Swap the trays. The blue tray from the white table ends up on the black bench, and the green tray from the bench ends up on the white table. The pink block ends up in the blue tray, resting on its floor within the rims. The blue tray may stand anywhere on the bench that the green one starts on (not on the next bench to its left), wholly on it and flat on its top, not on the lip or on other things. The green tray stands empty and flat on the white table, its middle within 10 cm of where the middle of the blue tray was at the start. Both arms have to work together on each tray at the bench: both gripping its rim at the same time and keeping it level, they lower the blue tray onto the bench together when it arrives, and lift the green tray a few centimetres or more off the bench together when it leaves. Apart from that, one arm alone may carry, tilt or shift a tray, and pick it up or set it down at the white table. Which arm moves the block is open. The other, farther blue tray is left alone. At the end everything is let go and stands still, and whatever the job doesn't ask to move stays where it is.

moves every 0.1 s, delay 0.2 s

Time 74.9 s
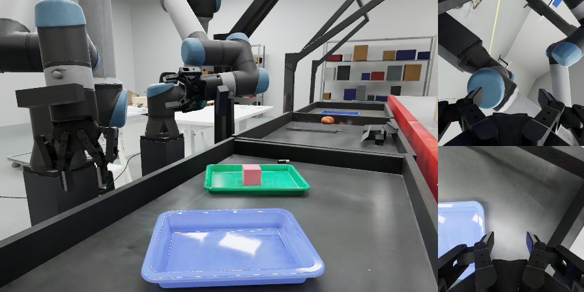C514 R440553373511598484401511501050 L461522466404518481495416446085

L531569541488520469500
L540568536489518468500
L548565531490516467500
L554560526491515466500
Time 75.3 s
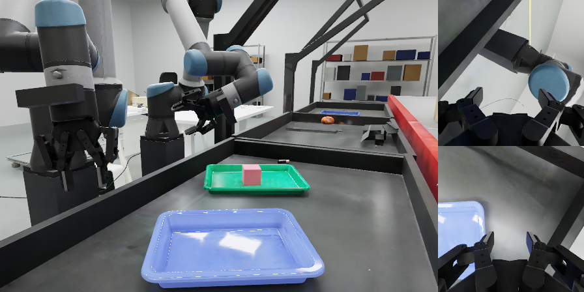C514 R440553373511598484401511501050 L470543479412547498457417465085

L559555522493513466500
L562547519494511467500
L564538516495509469500
L562530514496507470500
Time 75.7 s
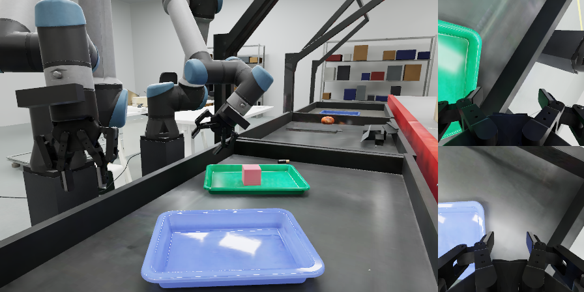C514 R440553373511598484401511501050 L492565489444583504418445486085

L559522512497505472500
L555516511498503475500
L550510509498502478500
L542506508499501481500
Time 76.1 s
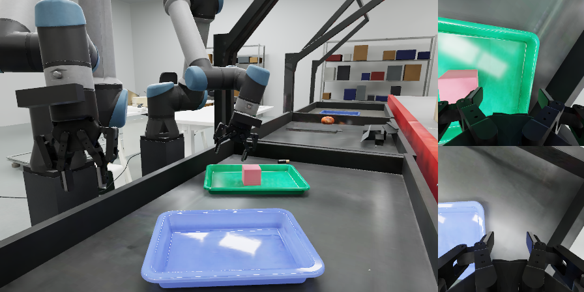C514 R440553373511598484401511501050 L514574493477597502403477495085

L533503508499501485500
L524502507499500489500
L515501505500500493500
L506502502500500497500
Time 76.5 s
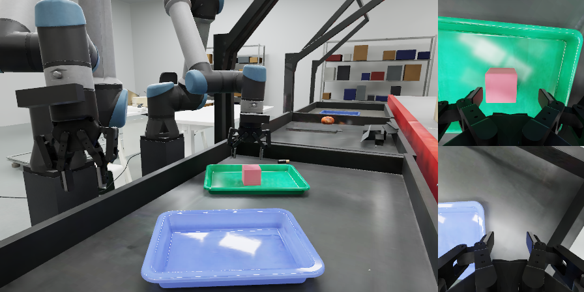C514 R440553373511598484401511501050 L527575495497600500400497496085

L502502501
hold
hold
hold
